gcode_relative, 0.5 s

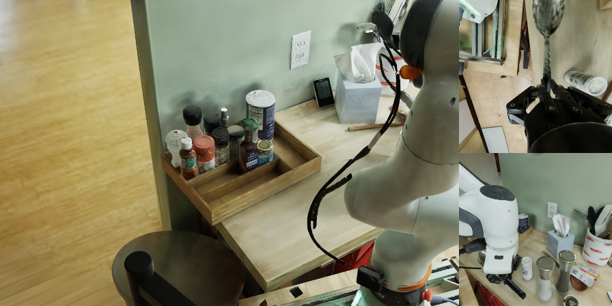R 269 -264 96, -2 16 -99, 99 13 0, 22. Camera -539 495 984, 73 -19 -66, -26 -97 -1

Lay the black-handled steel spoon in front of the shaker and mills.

G91 G1 X6.5 Y-13.6 Z-35.6 A0.0 B0.0 C0.0 S0.0
